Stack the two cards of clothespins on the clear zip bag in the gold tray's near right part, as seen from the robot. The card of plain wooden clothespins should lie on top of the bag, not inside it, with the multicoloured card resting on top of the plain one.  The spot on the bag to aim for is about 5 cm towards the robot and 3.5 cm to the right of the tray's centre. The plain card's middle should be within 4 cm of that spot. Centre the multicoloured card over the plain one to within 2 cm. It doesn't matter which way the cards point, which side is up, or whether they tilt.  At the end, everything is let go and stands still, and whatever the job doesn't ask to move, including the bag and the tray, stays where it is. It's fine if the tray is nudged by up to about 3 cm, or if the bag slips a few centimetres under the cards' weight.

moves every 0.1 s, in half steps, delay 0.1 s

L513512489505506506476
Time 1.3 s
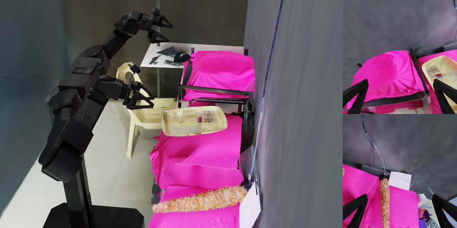C534 R483693549594533491501471404099e404707494 L497694700593535491480531407099e430708770

R498498504 L526522479509512509476
R499498506 L549546465516520520488
L565562451521526530500
L577574444524530534500
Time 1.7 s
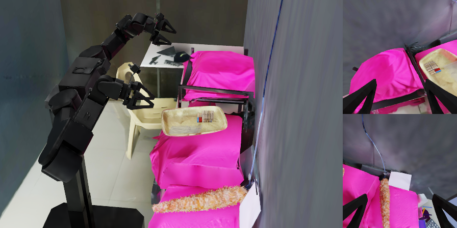C534 R483693549594533491501471404099e404707494 L504701694587547483463539416075e436707768

L582580441526534536500e571474467
L585588443526532538500e576470460
L585582449528530535500
L581582447526532536500
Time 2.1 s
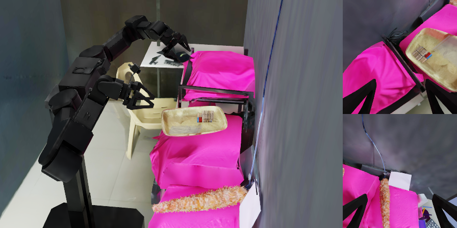C534 R483693549594533491501471404099e404707494 L518718681566570475432542440075e450703760

L581592451526530536500
L576606454526530538500
L572606454528530537500e592480414
L568610461528528537500e588480402
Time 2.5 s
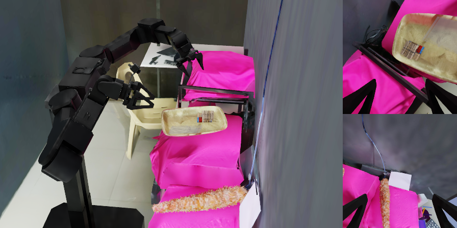C534 R483693549594533491501471404099e404707494 L530738670539589477410531470075e468701746

L567610467530528535500
L559598472525526532500
L552608477525522532500
L539602486523518526500e559506393
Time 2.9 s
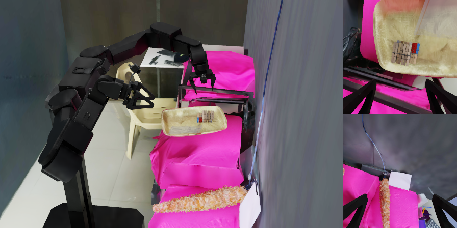C534 R483693549594533491501471404099e404707494 L539758663513599490401513499075e484700727

L533586489518514522500e548500397
L524562500518510514500
L526544495509504507500
L512538499505502506500
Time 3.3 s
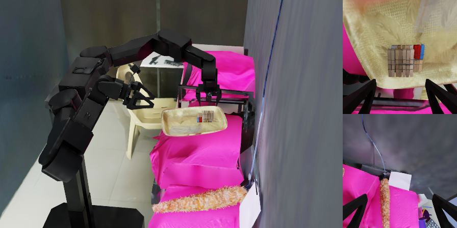C534 R483693550594533491501471404099e404707494 L543770661502600499400502509075e491702712

L506536501e507502475
L502516500e502492484
L502504504506502499500
L506490497
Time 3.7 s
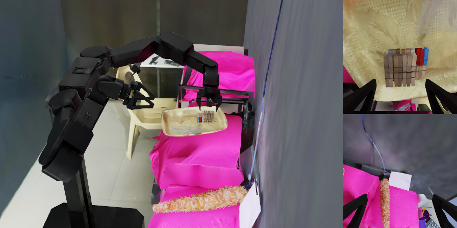C534 R483693550594533491501471404099e404707494 L543777661498600500400498508075e493704708

L506494495
L505494493
L504494496
L504496498
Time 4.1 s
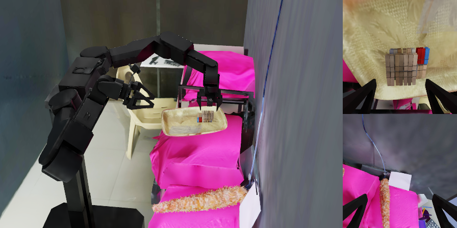C534 R483693550594533491501471404099e404707494 L544776661499600500400499509075e493704708

hold
hold
hold
hold
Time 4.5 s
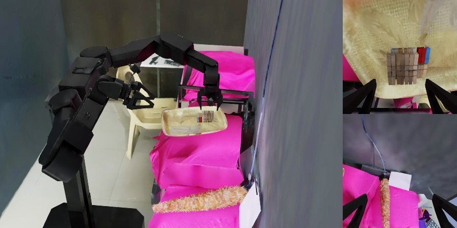C534 R483693550594533491501471404099e404707494 L544775661499600500400499509075e493703708

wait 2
L496510498
L494520497500498500500
L489530495498498500500
L485534495498498502500
L481540496
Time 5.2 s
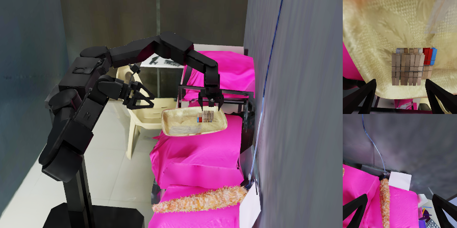C534 R483693550594533491501471404099e404707494 L545777661503600501400502506075e493704708

L486538497
L488528501
L490522501
L490514501
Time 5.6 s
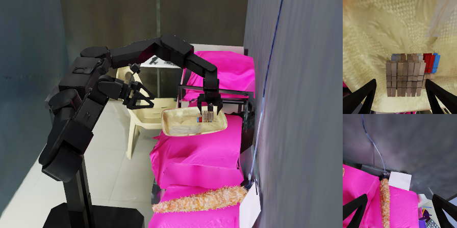C534 R483693550594533491501471404099e404707494 L544782661501600501400501506075e494707707

L490512499
L492510499
L490508499
L492508501
L492508499
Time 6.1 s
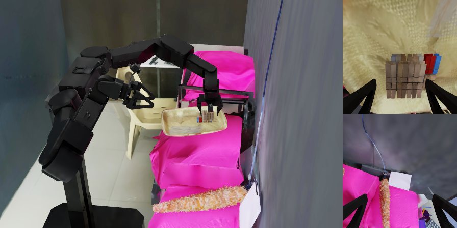C534 R483693550594533491501471404099e404707494 L544783661501600501400501506075e494707707

L492506497
L494502497
hold
hold
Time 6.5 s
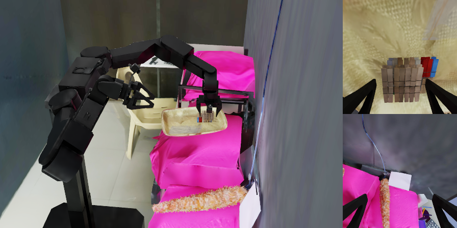C534 R483693550594533491501471404099e404707494 L543784660500600501400500507075e494708708

hold
hold
hold
hold
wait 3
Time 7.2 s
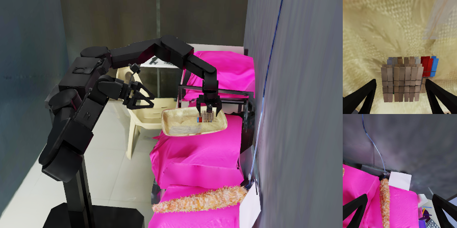C534 R483693550594533491501471404099e404707494 L543784660500600500400500506075e494708708

hold
L500500500500500500472
L500500500500500500472
L500500500500500500484
L500500500500500500492
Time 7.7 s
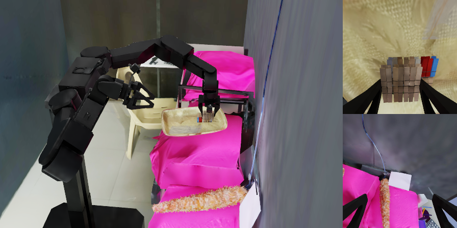C534 R483693550594533491501471404099e404707494 L543784660500600500400500506055e494708708

L500500500500500500492
L500500500500500500492
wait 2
L498486498
L496474496
L473456477494502499490
L456444460488502497490
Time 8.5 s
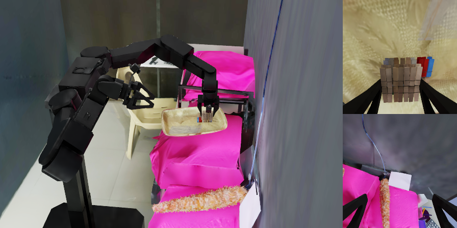C534 R483693550594533491501471404099e404707494 L541782659499600499400499505055e493707710

L427452439480504498490
L412470427476504498490
L397494422474508501490
L395504422474510501490
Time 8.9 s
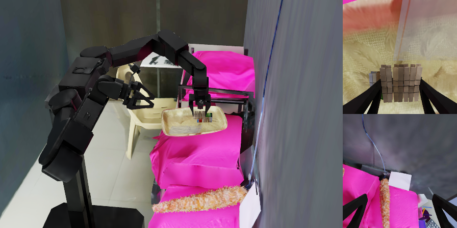C534 R483693550594533491501471404099e404707494 L527776646501598482400502503055e490705716

L413516441480508500490
L425530455484508504490
L455526476492504503490
L479520488
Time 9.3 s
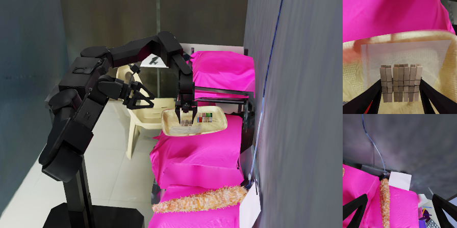C534 R483693550594533491501471404099e404707494 L513780636499596471400501506055e490708719

L495516494
L498518498
L498516498
L500514498
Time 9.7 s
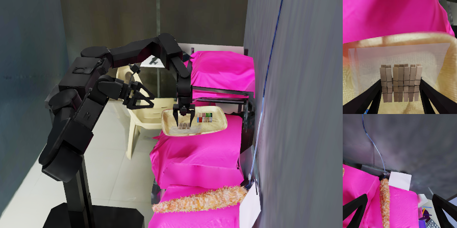C534 R483693550594533491501471404099e404707494 L513783636500595470400502506055e490710719

L500510498
L500506498
L500504498
L500504498
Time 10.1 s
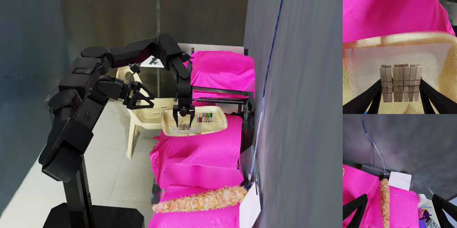C534 R483693550594533491501471404099e404707494 L513783636500595470400502506055e490711719

L502504498
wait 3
L500502500502500500516
L500500500502500500516
L500498498500502500512
hold
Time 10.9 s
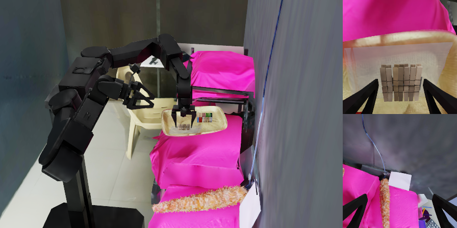C534 R483693550594533491501471404099e404707494 L513784636500596470400502506069e490711719

L507482505
L510466515
L542454540510496499500
L573450563518496496500
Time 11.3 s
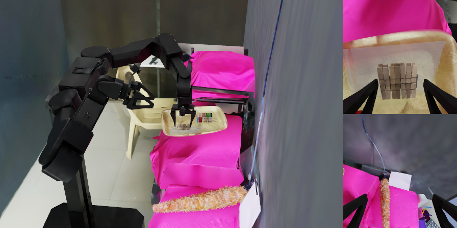C534 R483693550594533491501471404099e404707494 L512780638497597474401499511069e490709719

L611466581526490495500
L620484588532490497500
L610502573528490497500
L590506553520490498500
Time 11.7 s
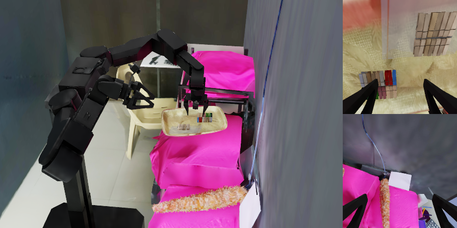C534 R483693550594533491501471404099e404707494 L532778654499600495400500509069e490704715

L556510534512492499500
L532516521504494498500
L511512509
L500510504e501500494
